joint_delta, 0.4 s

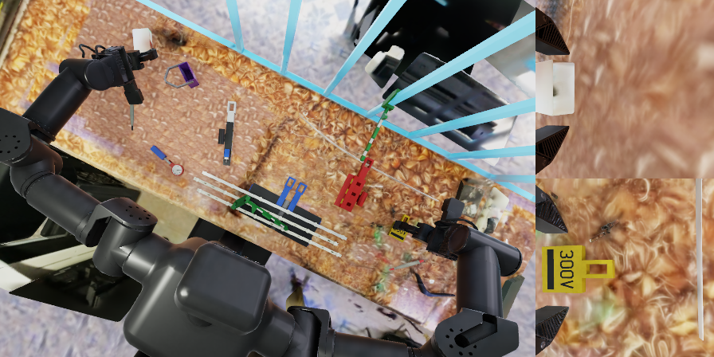R joints 50 -129 -15 -76 -116 59 11, 378 -512 41, -11 -2 -99, 7 -100 1, 81. L joints -13 85 -27 -81 -65 -29 -30, 440 661 16, 47 33 -82, -58 81 0, 79. Camera 295 32 996, -1 -1 -100, 52 -86 0

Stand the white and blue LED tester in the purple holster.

R499499502500501502501499 L498501502500502498500501
